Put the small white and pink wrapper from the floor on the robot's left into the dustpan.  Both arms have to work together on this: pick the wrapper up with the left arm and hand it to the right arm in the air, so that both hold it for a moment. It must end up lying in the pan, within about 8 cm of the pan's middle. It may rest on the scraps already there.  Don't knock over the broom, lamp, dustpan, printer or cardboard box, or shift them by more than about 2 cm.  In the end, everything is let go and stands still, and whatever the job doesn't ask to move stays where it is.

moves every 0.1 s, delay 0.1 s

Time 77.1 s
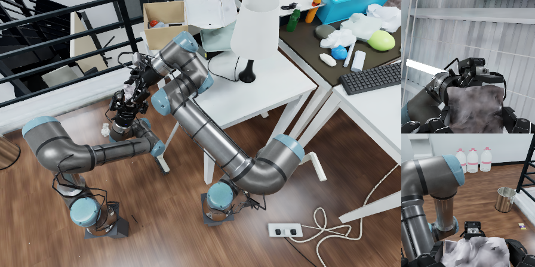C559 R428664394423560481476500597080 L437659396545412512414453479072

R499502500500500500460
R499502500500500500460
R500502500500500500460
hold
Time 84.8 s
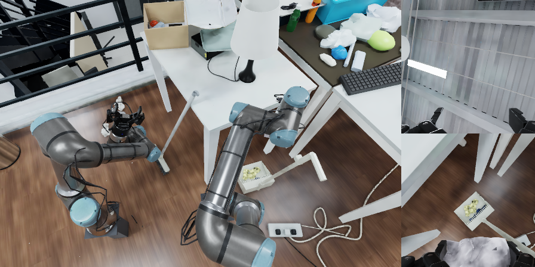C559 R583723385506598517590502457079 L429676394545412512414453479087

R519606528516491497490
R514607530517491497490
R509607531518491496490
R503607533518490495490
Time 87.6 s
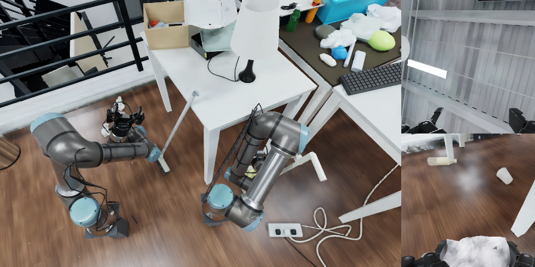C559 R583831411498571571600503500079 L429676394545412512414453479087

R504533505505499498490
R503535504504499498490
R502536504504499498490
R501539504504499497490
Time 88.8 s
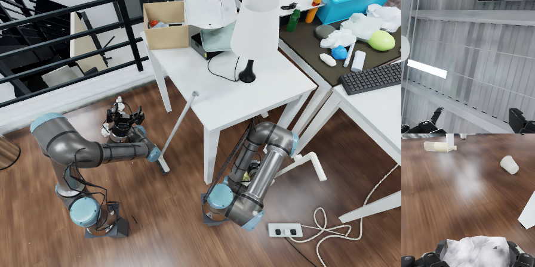C559 R584868414502571571600494503079 L429676394545412512414453479087

R518583504469501490490
R518564501473501492490
R517548498478501494490
R515533498483501496490
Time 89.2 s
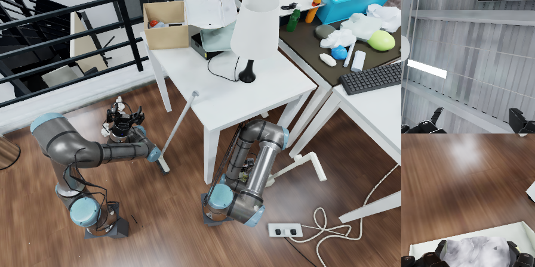C559 R587886414508584554599488504079 L429676394545412512414453479087

R513524497487501498490
R511518497490501499490
R510515497492501499490
R508512497494500499490
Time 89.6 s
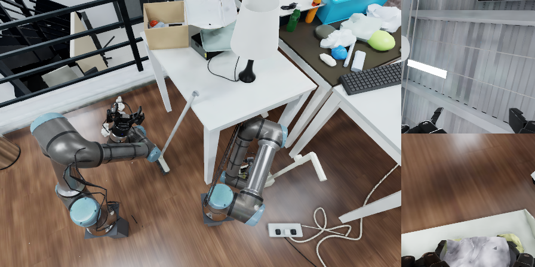C559 R591893413510590542599487505079 L429676394545412512414453479087

R507509498496500500490
R506507498
R505505499498500500490
R504503500
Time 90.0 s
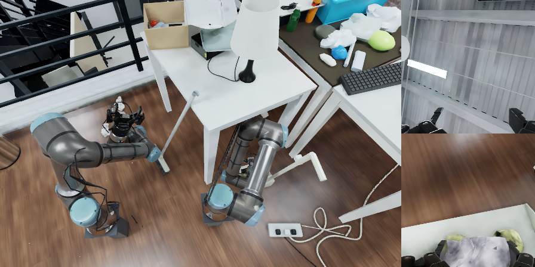C559 R592895412510592538599487505079 L429676394545412512414453479087

R502502501
R502501501
hold
hold
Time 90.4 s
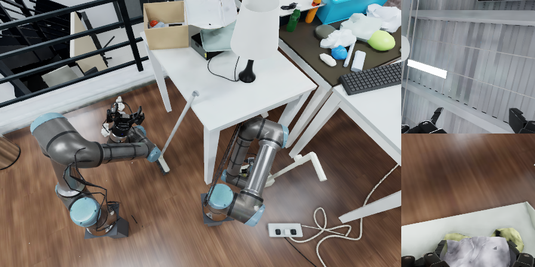C559 R592896412510592538599487505079 L429676394545412512414453479087

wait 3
R501499501500500500514
R500499501500500500508
R500499501500500500508
R500500500500500500508
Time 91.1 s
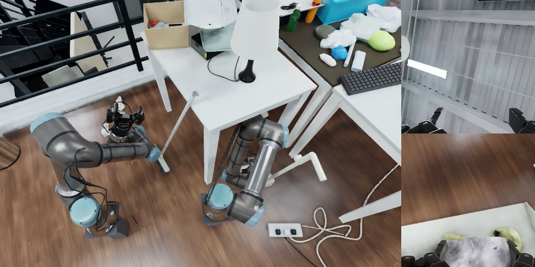C559 R593896412510592538599487505079 L429676394545412512414453479087

R500500500500500500508
hold
hold
hold
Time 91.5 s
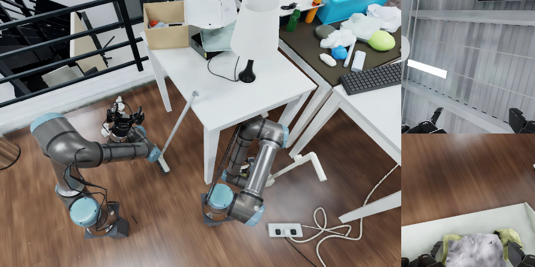C559 R593896412510592538599487505086 L429676394545412512414453479087

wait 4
R498490500504500499500
R497480501508500499500
R495466502514500498500
R493456502518500498500
R493455501519500498500
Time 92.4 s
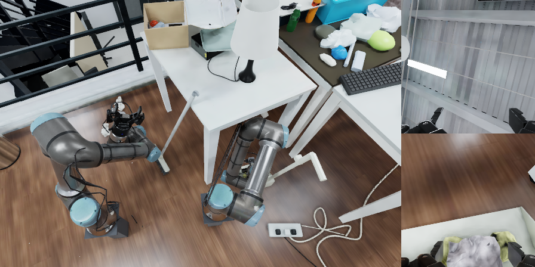C559 R592890413512589545599485504086 L429676394545412512414453479087

R493456501518500498500
R494468500513500498500
R496479500508500499500
R497488499505500499500
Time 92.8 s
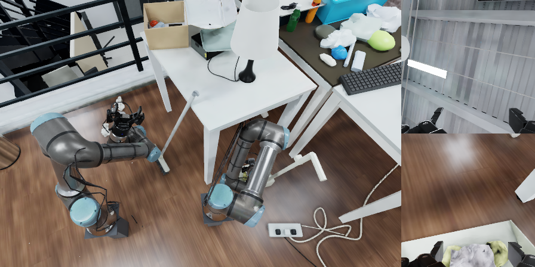C559 R591882413513582555598483502086 L429676394545412512414453479087

R498495499
R499498499
hold
hold
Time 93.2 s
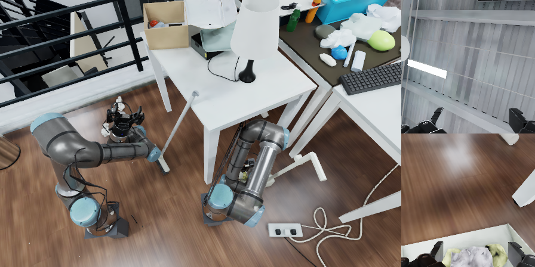C559 R591879413514580558598482502086 L429676394545412512414453479087

hold
hold
hold
hold
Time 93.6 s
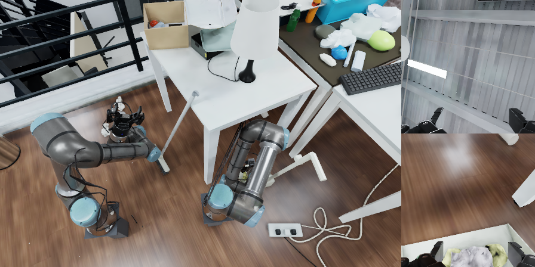C559 R591879413514580558598482502086 L429676394545412512414453479087

hold
hold
hold
hold
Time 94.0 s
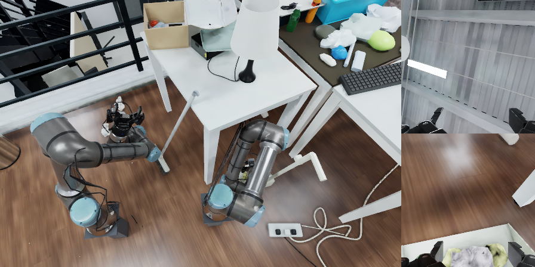C559 R590879413514580558598482502086 L429676394545412512414453479087

hold
hold
hold
hold
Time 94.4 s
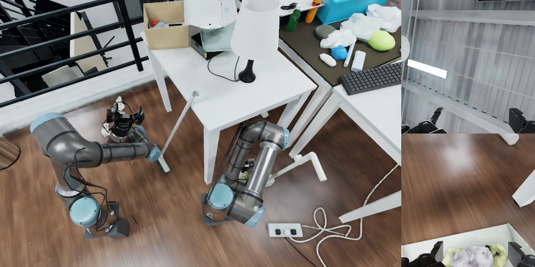C559 R590879413514580558598482502086 L429676394545412512414453479087

done
